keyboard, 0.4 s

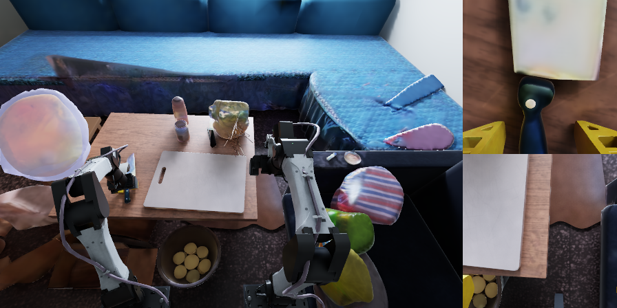R 148 612 417, -9 93 37, 100 9 1, 94. L -456 836 460, -4 99 12, 96 0 28, 45. Camera 830, 2 78 63, 100 -2 0

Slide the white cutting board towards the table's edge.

R> a21 f38 w36 k4 j2 L> d8 r30 w2 e2 l1 z2
